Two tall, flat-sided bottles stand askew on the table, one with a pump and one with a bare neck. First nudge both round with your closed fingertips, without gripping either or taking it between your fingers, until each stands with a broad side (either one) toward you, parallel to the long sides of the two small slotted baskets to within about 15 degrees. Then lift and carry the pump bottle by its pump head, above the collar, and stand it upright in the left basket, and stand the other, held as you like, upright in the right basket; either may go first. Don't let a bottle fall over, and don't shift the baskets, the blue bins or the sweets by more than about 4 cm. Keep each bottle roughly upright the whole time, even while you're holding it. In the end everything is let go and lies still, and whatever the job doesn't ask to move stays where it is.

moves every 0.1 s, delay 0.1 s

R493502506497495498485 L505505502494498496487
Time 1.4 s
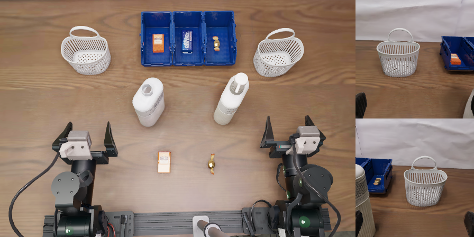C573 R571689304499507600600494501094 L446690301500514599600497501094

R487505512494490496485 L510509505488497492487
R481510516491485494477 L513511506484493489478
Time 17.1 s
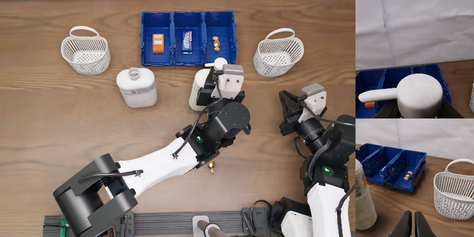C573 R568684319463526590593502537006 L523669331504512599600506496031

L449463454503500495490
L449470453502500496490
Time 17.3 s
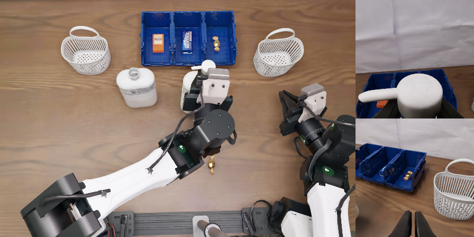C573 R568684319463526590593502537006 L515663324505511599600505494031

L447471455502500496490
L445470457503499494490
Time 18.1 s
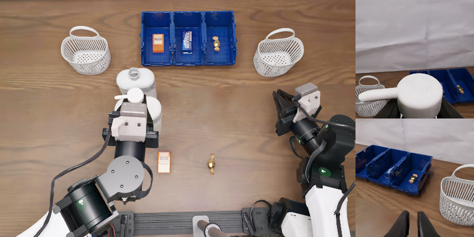C573 R558681318457523587590499544014 L474647303502509600600502498031

R441507494496494501509 L450483512502507497490
R444508495496496501507 L461479522503511497490
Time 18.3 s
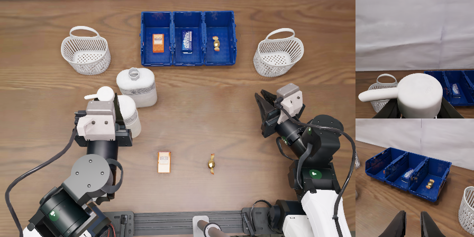C573 R546681316450524583585499552019 L459648305495512599600502505031

R447507497497497500509 L478478534504516498490
R447506499497498500506 L492479543504520498490
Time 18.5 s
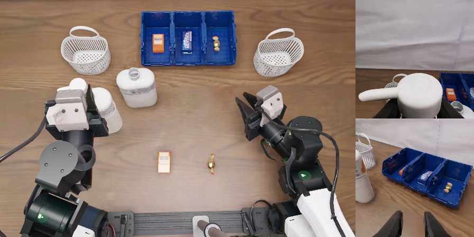C573 R535681314445524580582499557025 L449646310492511599600501508031

R446503500497498500509 L502485552503520499490
R444500500498497500506 L502488555503517500490
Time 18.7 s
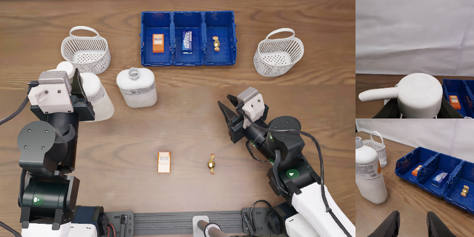C573 R525682313441526576579499561031 L446646321498513599600499502031

R443500501499497500509 L500485555505513500490
R442501500499496500507 L494483554505509500490
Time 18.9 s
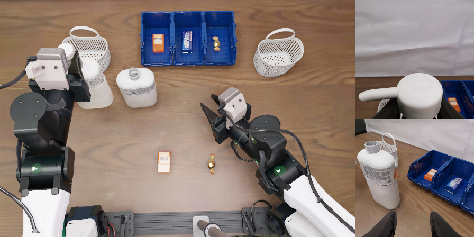C573 R514681312437525574576499565036 L444648332504515599600499496031

R442504506498497500511 L491479554506507500490
R442506512498497499508 L488478556506505500490
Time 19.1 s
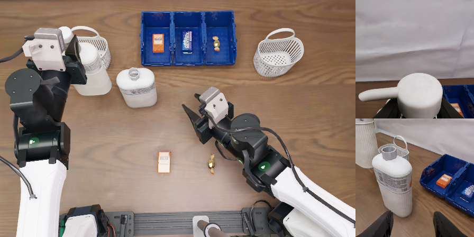C573 R504680312434525571573499568044 L441648342506515599600498494031

R444509524498498499512 L485480556506504501490
R447512531499499499508 L483482556506504501490
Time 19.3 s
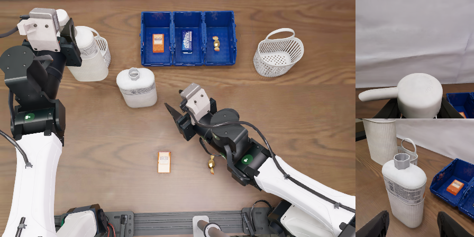C573 R494681316433526569572499570051 L438648353508515599600497493031

R458513530499500500508 L482484543506503501490
R467514525499500499505 L482486532506503501490
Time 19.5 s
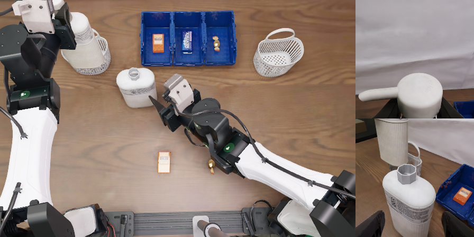C573 R486682322433526569572499570057 L434650362508515598600497492031

R481510513 L491482515506503501490
R489507505 L499478506507503501490
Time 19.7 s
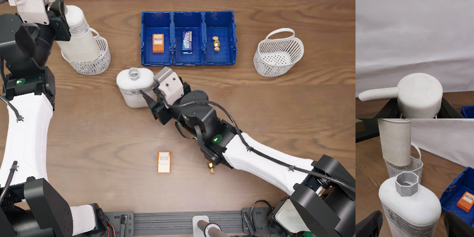C573 R483683325433526569572499570059 L430652366508516598600497492031

R495506500 L505476500507503501490
R495507499 L505476500507502501490
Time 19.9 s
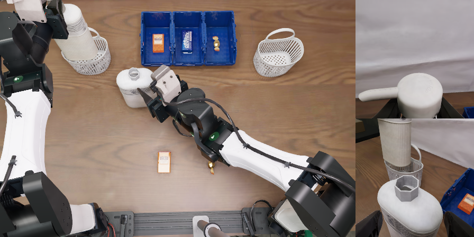C573 R482683325433526570572499570059 L430651366509515598600497491031

R495508499 L504477500507502501490
R495508499 L503477500507501501490
